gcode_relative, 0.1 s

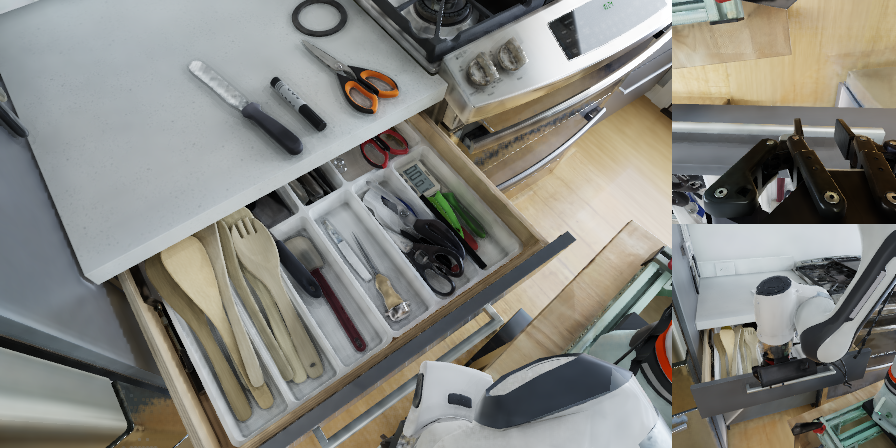R 176 344 -31, 17 -5 -98, 12 99 -3, 36. Camera 222 414 574, 35 -29 -89, -64 -77 0

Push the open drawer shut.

G91 G1 X0.1 Y0.1 Z-8.1 A0.2 B0.2 C0.0 S36.0
